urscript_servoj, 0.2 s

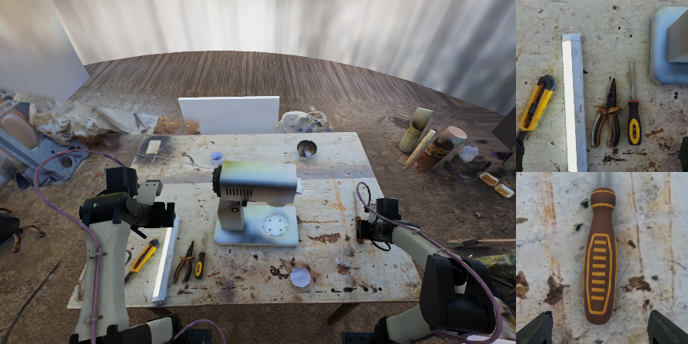R joints -6 91 50 -22 0 1, 357 -351 87, 46 -5 -89, -13 -99 -1, 54. L joints 14 75 90 -78 6 10, 276 359 313, 46 0 -89, 3 -100 1, 90. Camera -86 46 924, 66 2 -75, 2 -100 -1
servoj([-0.1109, 1.5828, 0.8773, -0.3903, 0.0030, 0.0132]) # right
rq_move(101) # right
servoj([0.2402, 1.3005, 1.5654, -1.3642, 0.1091, 0.1792]) # left
rq_move(0) # left

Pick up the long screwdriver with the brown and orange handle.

servoj([-0.1052, 1.6112, 0.8577, -0.3466, 0.0134, 0.0251]) # right
rq_move(106) # right
